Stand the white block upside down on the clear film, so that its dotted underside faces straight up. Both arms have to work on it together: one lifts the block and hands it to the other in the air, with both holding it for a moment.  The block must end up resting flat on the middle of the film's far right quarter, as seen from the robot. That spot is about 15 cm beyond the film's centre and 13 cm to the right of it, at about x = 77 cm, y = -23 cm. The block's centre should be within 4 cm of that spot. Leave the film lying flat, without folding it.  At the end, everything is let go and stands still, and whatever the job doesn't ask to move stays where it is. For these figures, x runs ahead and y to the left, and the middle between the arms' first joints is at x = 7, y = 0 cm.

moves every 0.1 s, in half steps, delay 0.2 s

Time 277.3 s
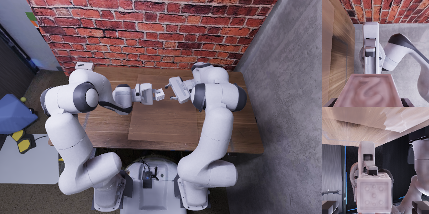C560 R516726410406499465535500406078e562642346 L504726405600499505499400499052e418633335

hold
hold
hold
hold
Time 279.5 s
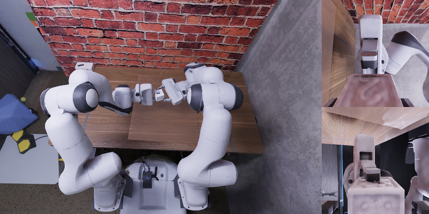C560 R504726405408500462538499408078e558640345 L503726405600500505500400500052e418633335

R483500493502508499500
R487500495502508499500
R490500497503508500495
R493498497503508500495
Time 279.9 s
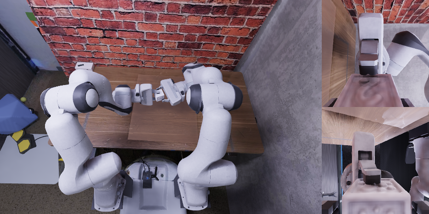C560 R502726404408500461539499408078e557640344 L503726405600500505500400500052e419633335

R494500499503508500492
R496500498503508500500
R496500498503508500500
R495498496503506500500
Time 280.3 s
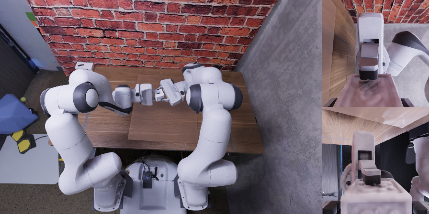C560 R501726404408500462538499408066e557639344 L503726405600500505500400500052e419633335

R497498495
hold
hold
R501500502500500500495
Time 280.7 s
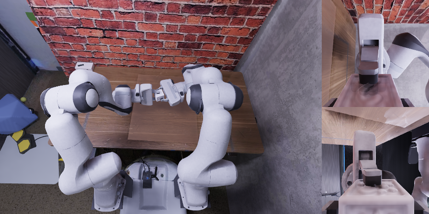C560 R501726404407500464536499407064e557638343 L503726405600500505500400500052e419633335

R502502503500500500495
R502502503500500500491
R502502503500500500491
R502502503500500500491
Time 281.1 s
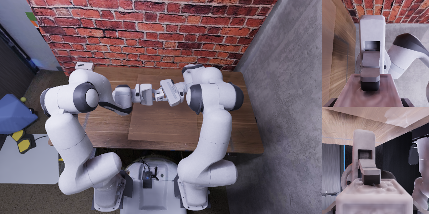C560 R501725404406500465535500406055e557638343 L503726405600500505500400500052e419633335

R502502503500500500491
R502502503500500500495
R502502503500500500495
R502502503500500500495
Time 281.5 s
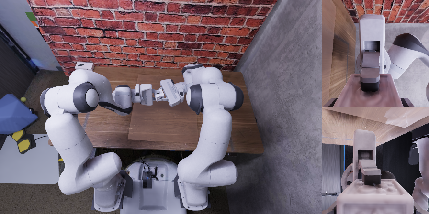C560 R501725404406500465535500406052e557638343 L503726405600500505500400500052e419633335

R502502503500500500506
hold
hold
hold
hold
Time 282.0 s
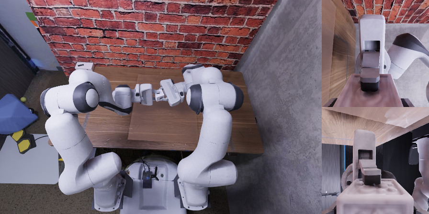C560 R501725404406500465535500406052e557638343 L503726405600500505500400500052e419633335

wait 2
L501500502500500500526
L501500502500500500526
L501500502500500500518
R496500498
R492500496
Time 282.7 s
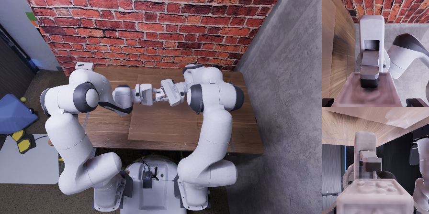C560 R502726404406501466534500406052e557638343 L503726405600500505500400500079e419633335

R492500496
R493500497
R496500498
R520502508 L477502499
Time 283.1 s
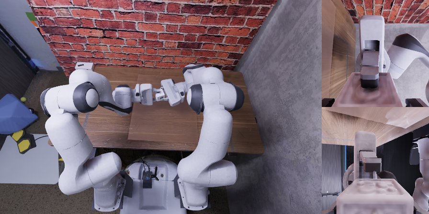C560 R501725404406500466534500406052e557638343 L503726405600500505500400500077e419633335

R542502517500498497500 L454502498
R565504530506498484500 L426500496
R585506538510498469500 L405498491
R574504531508498473500 L418494484
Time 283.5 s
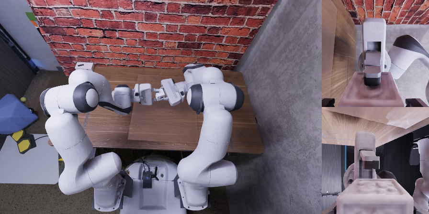C560 R503726405406502466534501406052e558638343 L501726406600500506500400500077e418633335

R570502534509498464500 L426494479
R566500534512498458500 L437492473
R568502540515500448500 L450492471498506504500
R570496544517500444500 L460492472497506502500
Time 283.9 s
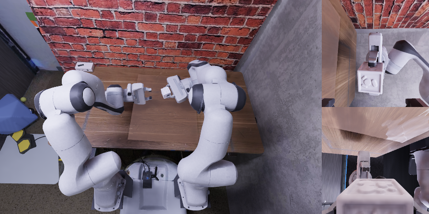C560 R513728411407516466535502406052e559638343 L489727407600499508499400499077e414633334

R568494548516500442500 L473492472497506502500
R565494547516500442500 L483492473497506502500
R560500551517502444500 L489492474497506502500
R560504553517502444500 L490492475497506502500
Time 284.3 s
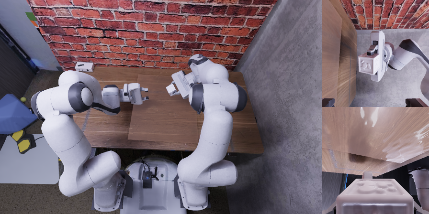C560 R523730419415541468536502407052e559637341 L485727407600499508499400499077e413633333

R558508555517502444500 L490492475497506502500
R558510557517502444500 L490492475497506502500
R554514560517502444500 L491494480
R553520561517502444500 L492494486
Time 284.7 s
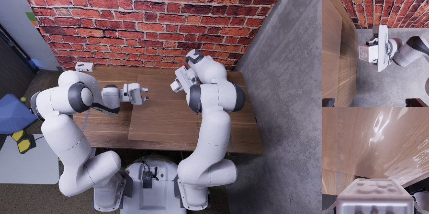C560 R531733428428565473536502407052e556636341 L485727406600499506499400500077e413632332

R549528563517504444500 L497498492
R546536565517504444500 L500500497
R543546568517504444500
R540552567518504446500 L504502502
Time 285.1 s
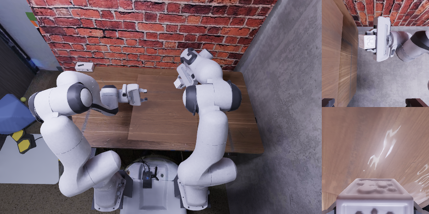C560 R539736437451585482537502407052e552637341 L483726404600501505501400501077e413631331

R539558566518504446500 L502502503
R537560562518504446500 L502502503
R534566559518504446500 L502502503
R532572556520504445500 L502502503
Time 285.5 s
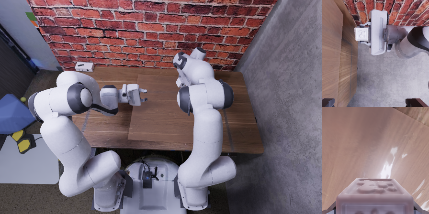C560 R542744445471595490537501407052e547640344 L483726404600501505501400501077e413630330

R526574548514504458500 L502502503
R522568538509504471500 L502502503
R522556531505504482500 L502502503
R527538528505504487500 L502502503
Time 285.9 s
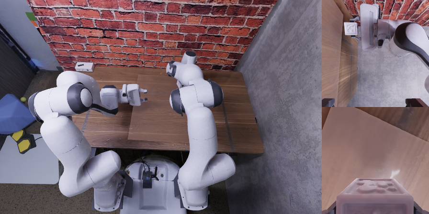C560 R544755451493600498537501407052e540647348 L483726403600501505501400501077e413630330

R526526523505504489500 L502502503
R522518521504506492500 L501502504
R519514516503506493500 L501502504
R519512516503506493500 L501502504
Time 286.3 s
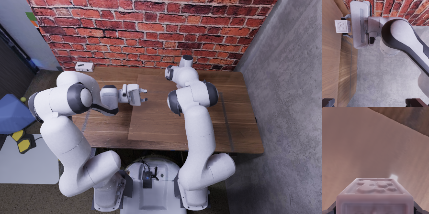C560 R545764453497600499538500407052e538653351 L483726403600501505501400501077e413630330

R519512516504506495500 L501502504
R519506513504506495500 L501502504
R519506513504506495500 L501502504
R518506512504506495500 L501502504
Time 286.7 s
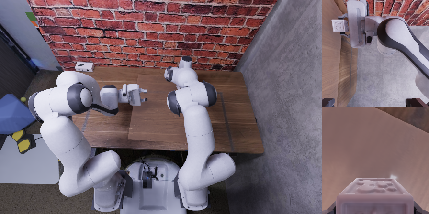C560 R545767454498600498538499407052e538655353 L483726403600501505501400501077e413630330

R516506513504506495500
R516502513505506497500
R516498513505506497500
R516494513503506498500
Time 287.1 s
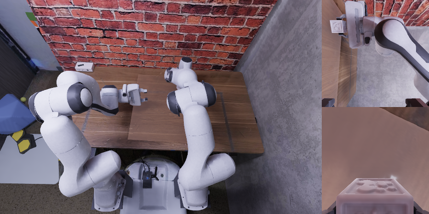C560 R546769454499600498538499407052e538656353 L483726404600500505500400501077e413631331

R515492511503506498500
R515492511503506498500
R514494510
R510496507
